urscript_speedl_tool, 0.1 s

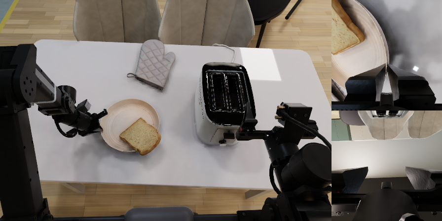R 247 435 266, -3 11 99, -100 -4 -2, 84. L -229 751 349, 41 91 13, -85 42 -31, 4. Camera 791, 2 86 50, 100 -2 0

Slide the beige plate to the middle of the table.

speedl(in_tool([0.000, 0.000, 0.000, 0.00, 0.00, 0.00]), a=5) # right
rq_move(0) # right
speedl(in_tool([0.000, -0.120, 0.059, 0.00, 0.10, 0.26]), a=5) # left
rq_move(254) # left
